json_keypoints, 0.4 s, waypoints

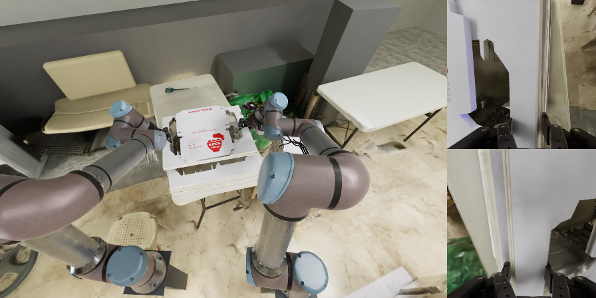R 664 -113 202, 32 40 -86, -20 91 35, 49. L 564 306 197, 24 -31 -92, -21 91 -36, 42. Camera -74 -39 958, 62 4 -79, 3 -100 -2
{"right": {"points": [625.3, -161.4, 304.5, 670.8, -144.5, 189.6, 656.9, -81.8, 213.7]}, "left": {"points": [535.0, 342.4, 307.9, 557.3, 334.1, 186.2, 570.5, 277.2, 208.5]}}

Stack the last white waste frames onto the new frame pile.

{"right": {"points": [595.3, -173.7, 305.1, 636.3, -137.3, 197.4, 630.2, -111.3, 207.7]}, "left": {"points": [501.5, 329.0, 308.0, 528.3, 302.5, 193.5, 533.1, 282.1, 201.5]}}
